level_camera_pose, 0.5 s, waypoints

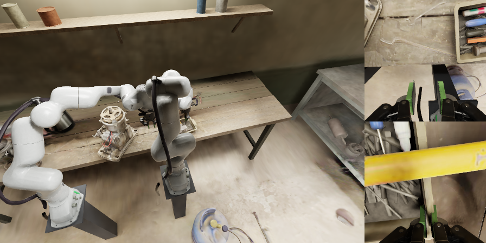R 30 1114 1000, -2 100 2, -30 -3 95, 9. L -219 950 781, -1 100 1, 97 0 25, 35. Camera 1154, 0 76 66, 100 0 0
R508779500498600502470497595009 L445737445499600501597500525035

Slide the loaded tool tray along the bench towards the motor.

R508779500499600502470497595000 L447740446499600501597500525036
